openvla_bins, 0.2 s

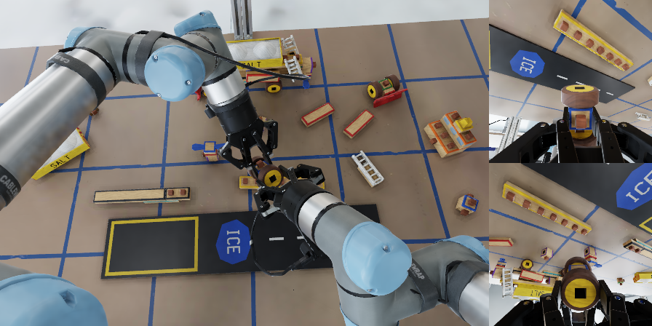R 56 31 652, -35 -29 89, -84 52 -16, 51. L 40 13 683, 40 80 45, 84 -51 16, 32. Camera 807, -6 -39 -92

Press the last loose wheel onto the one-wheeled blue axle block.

127 127 130 127 128 127 33 128 128 128 128 128 128 0
